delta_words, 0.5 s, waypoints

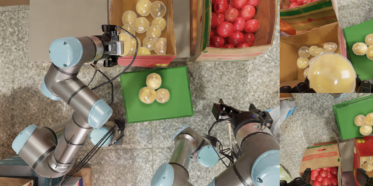R 235 691 12, 8 89 45, -99 1 16, 88. L -147 793 239, 29 90 32, -3 35 -94, 76. Camera 1205, -9 99 7, 100 9 0

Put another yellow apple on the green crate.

R open 1 L right 85 down 112 near 65 tipnear 3 cw 29 tipleft 6 close 39
